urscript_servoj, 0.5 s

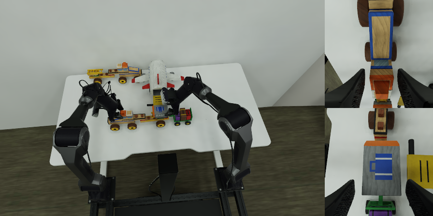R joints 25 112 -86 32 61 -81, 341 -29 152, -3 51 -86, 100 4 -1, 71. L joints -5 102 -76 -21 67 -86, 339 209 138, -1 -34 -94, 100 -1 -1, 45. Camera -145 19 1007, 50 -3 -87, -7 -100 -1
servoj([0.4309, 1.9570, -1.5034, 0.5604, 1.0657, -1.4152]) # right
rq_move(74) # right
servoj([-0.0837, 1.7779, -1.3205, -0.3582, 1.1762, -1.5047]) # left
rq_move(140) # left

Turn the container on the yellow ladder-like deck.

servoj([0.4522, 1.9868, -1.4670, 0.5764, 0.9891, -1.4272]) # right
rq_move(71) # right
rq_move(139) # left
